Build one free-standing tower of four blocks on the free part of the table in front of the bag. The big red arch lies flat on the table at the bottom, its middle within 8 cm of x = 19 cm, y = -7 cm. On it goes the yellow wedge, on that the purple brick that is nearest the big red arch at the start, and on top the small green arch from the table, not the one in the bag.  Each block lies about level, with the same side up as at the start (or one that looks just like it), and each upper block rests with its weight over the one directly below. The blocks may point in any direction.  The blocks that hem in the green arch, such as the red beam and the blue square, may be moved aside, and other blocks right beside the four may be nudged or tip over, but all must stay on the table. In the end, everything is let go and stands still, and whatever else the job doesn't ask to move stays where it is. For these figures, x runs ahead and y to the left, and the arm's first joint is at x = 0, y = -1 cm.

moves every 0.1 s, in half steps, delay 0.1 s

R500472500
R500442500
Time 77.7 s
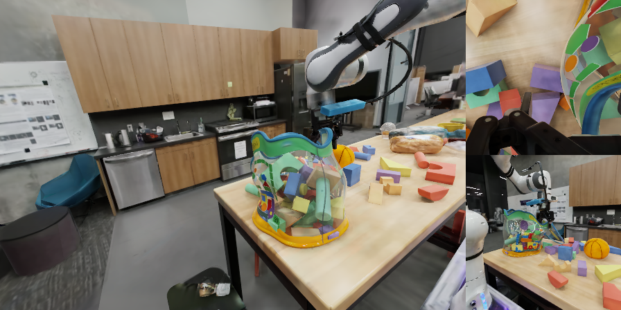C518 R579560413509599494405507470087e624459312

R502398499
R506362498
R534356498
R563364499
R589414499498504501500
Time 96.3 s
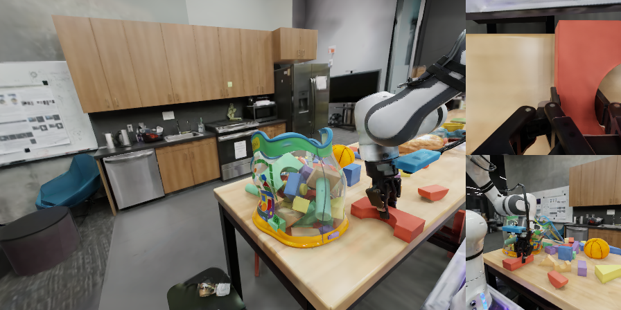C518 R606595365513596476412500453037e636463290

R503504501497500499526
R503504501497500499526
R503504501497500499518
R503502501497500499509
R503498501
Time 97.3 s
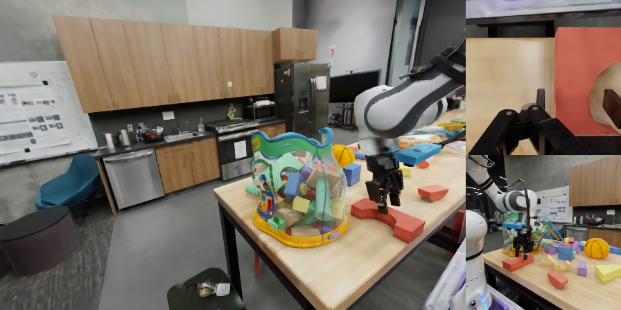C518 R607588366513596475411500454063e637464286

R561380570503520501500
R573416578503522501500
R579448581501522497500
R580470579498520496500
R581486581497518493500
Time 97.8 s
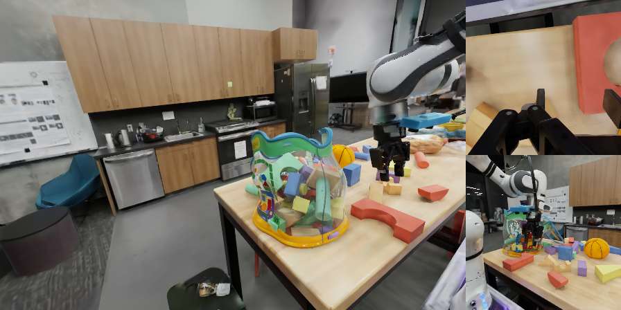C518 R615571377506597478406498465063e637466282

R582492584497518493500
R582498589497518493500
R582500593497518493507
R582502595499518492507
R583502597499518492505
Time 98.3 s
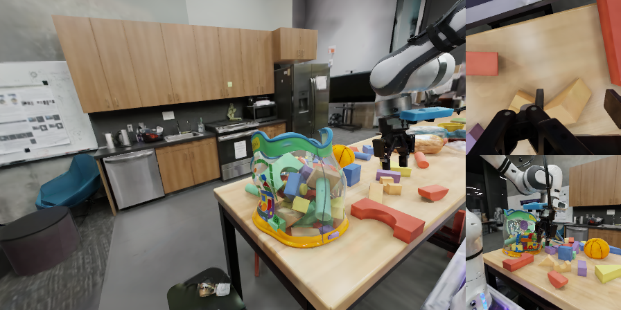C518 R626570390502597477403497478068e634462293

R585504596499518492500
R584504594499518492500
R583504593499518494500
R582504593499518494506
R580504594498518496506
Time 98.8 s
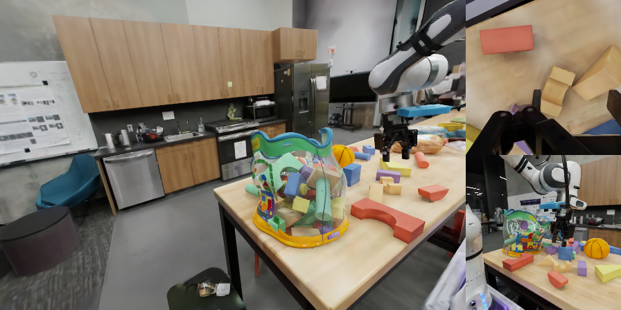C518 R641569406501598479400499491072e631459309

R575504594499520498500
R574506596499520498500
R574506596498520496500
R574506596498520496500
R574506596498520496500
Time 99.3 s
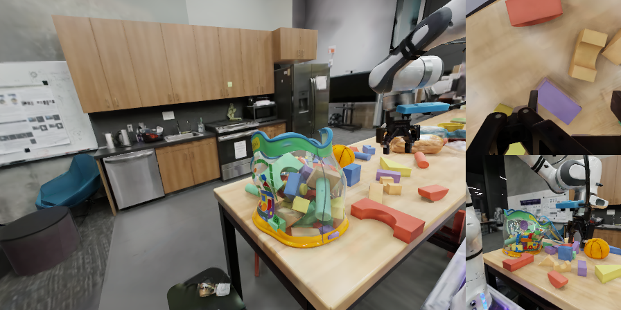C518 R651569419498598480400499502076e630460322

R576506596498520496500
R575506594498520496500
R576508591497518497500
R572510586497516497500
R566510576495514498500
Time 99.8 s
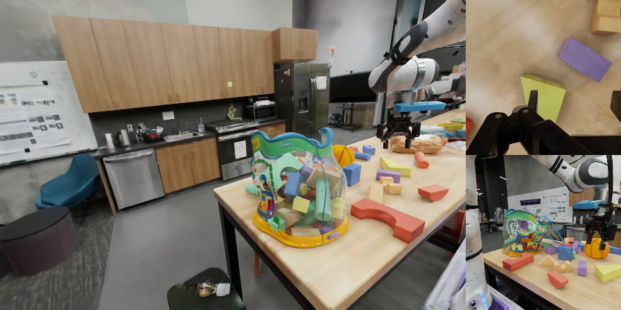C518 R664570435496599484401498516076e629463338

R554508564495512498500
R540516548495508498500
R530524535493504499500
R521528524493500499500
R517526519493500499500
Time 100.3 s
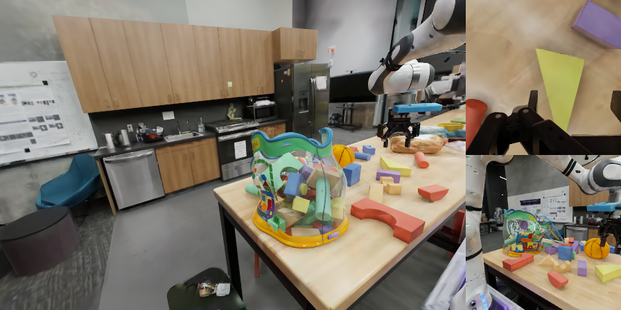C518 R671573443495599484402498521076e629468349

R515522515
R515518515
R515518515
R515518515
R513516516
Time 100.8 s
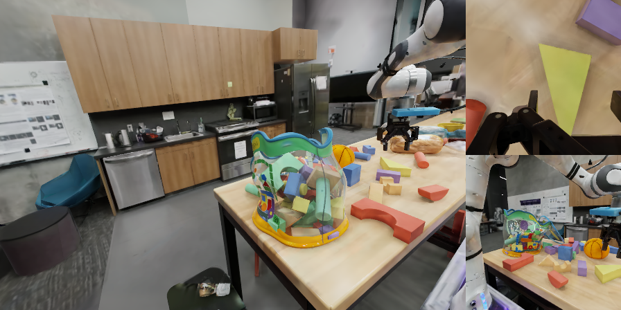C518 R672577444494598482402498521076e629470353

R513512514
R510508513
R510504513
R509502511
R509502511
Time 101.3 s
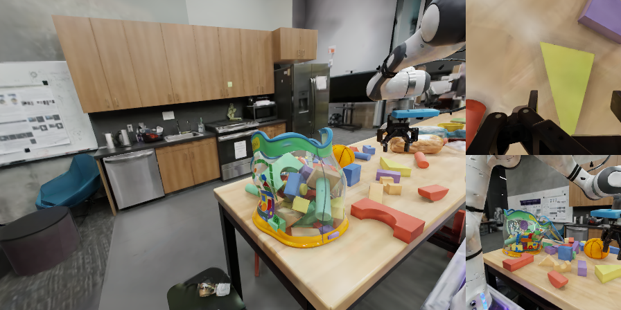C518 R673578445494598482402498521076e629471354

R508504509
R505504507
R503502503
hold
R498496496
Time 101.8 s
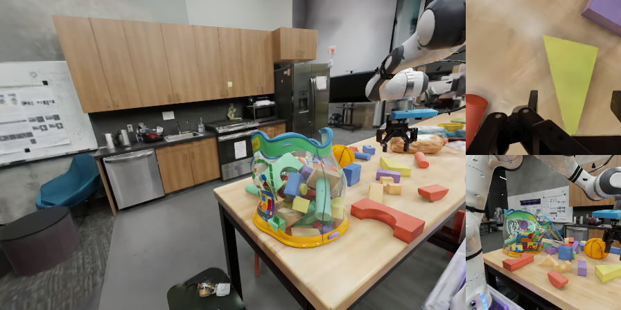C518 R674579446496598481402500521076e629472356

R498496494
R496496495
R496496495
R496496495
R497498497
R497498497
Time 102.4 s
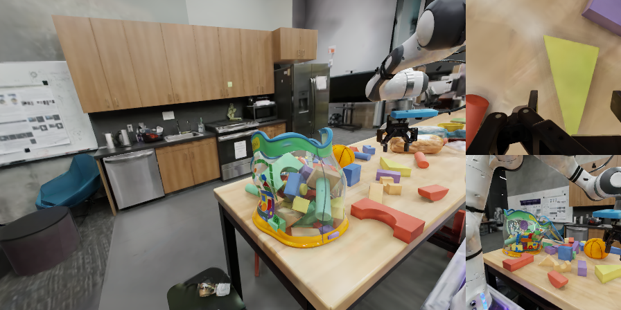C518 R674578446496598481402500521076e629472356

R497498497
R497498499
R497498499
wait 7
R496528500500498500500
R492552501
R491568504502496499500
R495564509
R498562512
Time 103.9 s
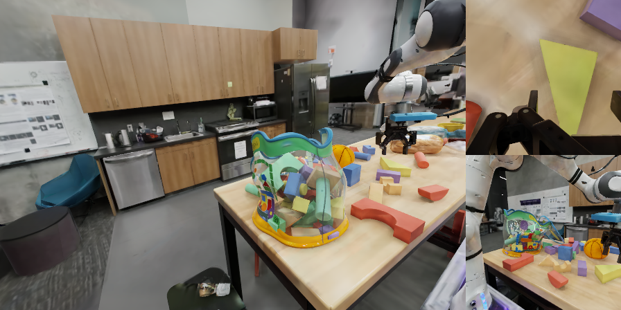C518 R672583445495598480402499520076e629472357

R501554513
R504548514
R504544514
R505540511
R505538511
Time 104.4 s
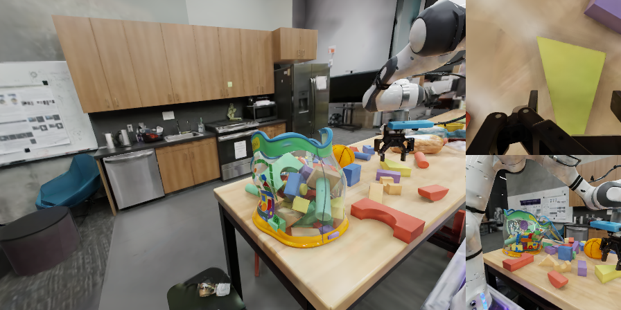C518 R672590445495598480402499520076e628474359

R505536511
R505536511
R505532511
R505528511
R506522513
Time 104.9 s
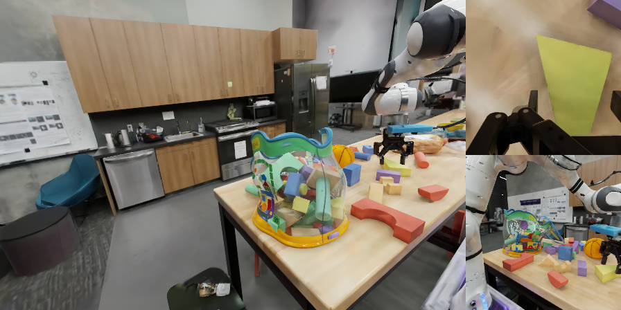C518 R672593445495598480402499520076e628475361

R506518513
R506516513
R505516511
R504516509
R504512505
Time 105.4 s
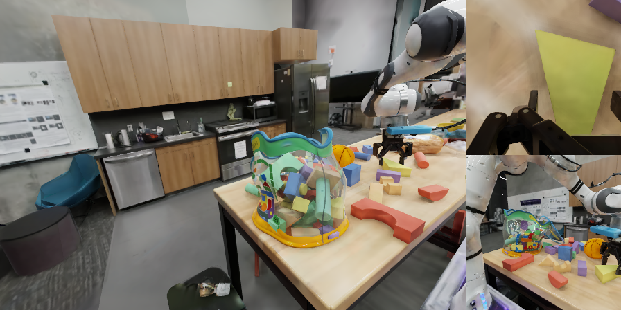C518 R672595446496598481402500519076e628476361

R503506503
hold
hold
hold
hold
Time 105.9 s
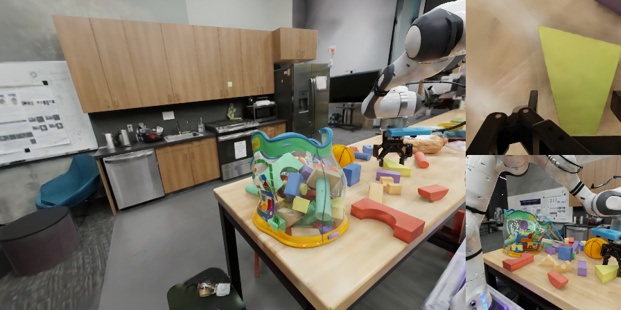C518 R672596447496598482402500519076e629476362

hold
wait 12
R499500498498500501460
R499500498498500501460
R499500498498500501460
R499500498498500501460
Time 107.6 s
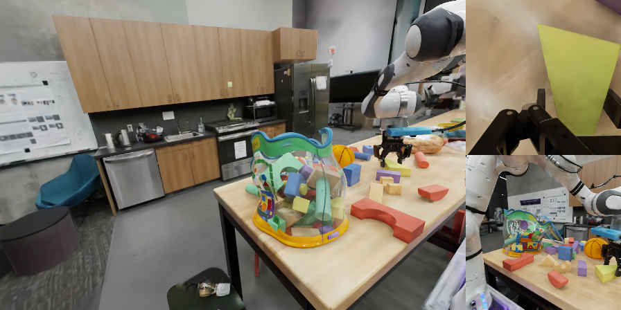C518 R672596447496598482402500519052e629476362

R499500498498500501460
R499500498498500501460
R499500498498500501460
R500500500500500500460
hold
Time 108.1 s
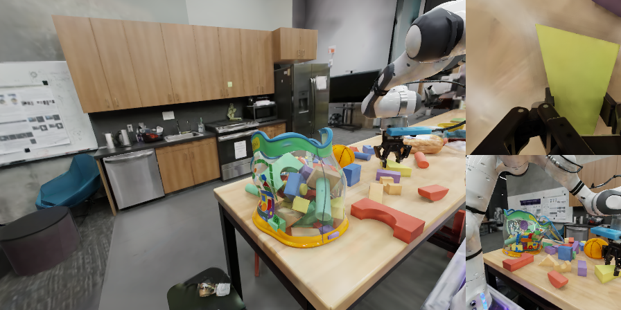C518 R672596447496598481402499519047e629476362

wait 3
R500474500
R500446500
R493404488500498500490
R486372478
R470366450498488496490
R456372428498482494490
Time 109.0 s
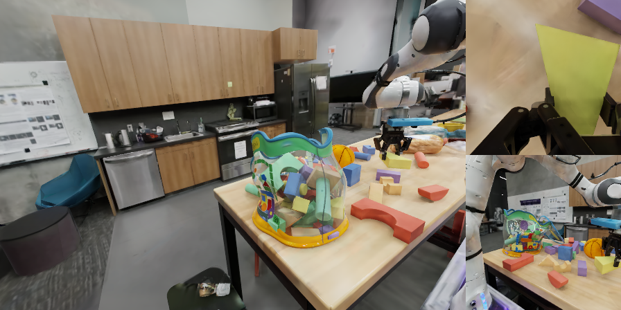C518 R670584447494598482402497518047e629472357

R443410413499480492490
R436444403499480494490
R435470400499482494490
R436488397499484494490
R435496400499484494490
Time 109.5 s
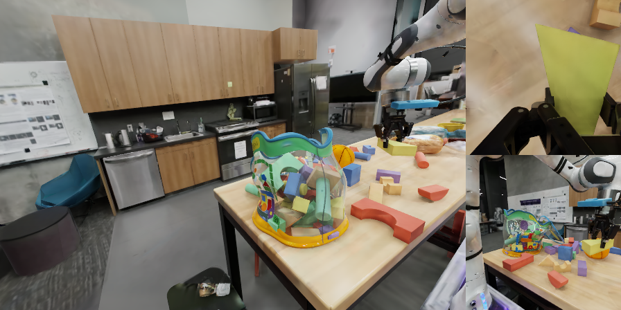C518 R660568435496598481400497505047e628464339

R436500401502484495490
R435502404504482494490
R436504408504482494490
R437504410506482493490
R439506413508482492490
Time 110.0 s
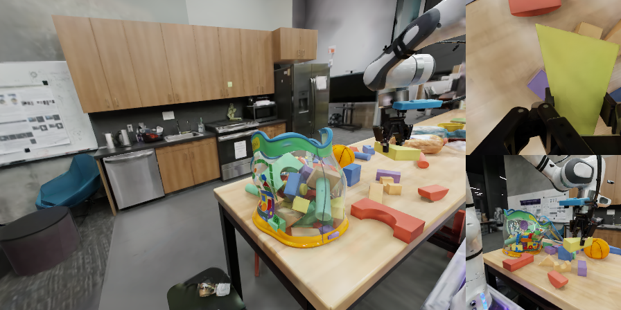C518 R646567418498597477400496493047e629460322

R439506413508482494490
R439506415508484494490
R439506415508484494490
R440506417510482493490
R441506414510482493490
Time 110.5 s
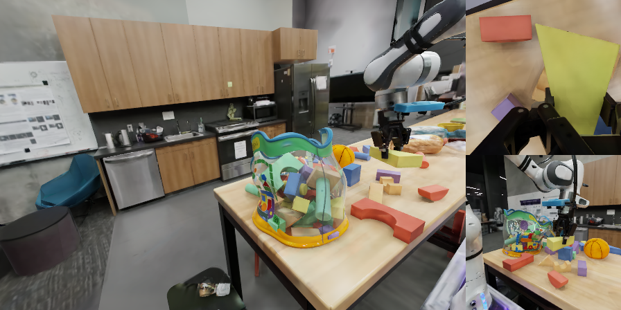C518 R635567405500597477402496482047e630459308

R441506414508482494490
R441504414508482494490
R443504413508482492490
R443504413506484493490
R445504413506484493490
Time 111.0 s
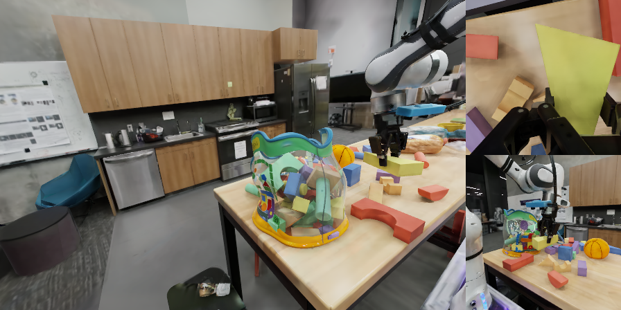C518 R621567390503598479405497469047e633462291

R445504413507484495490
R443510413507484497490
R439516413506486498490
R437522414506488499490
R449544428504494500490
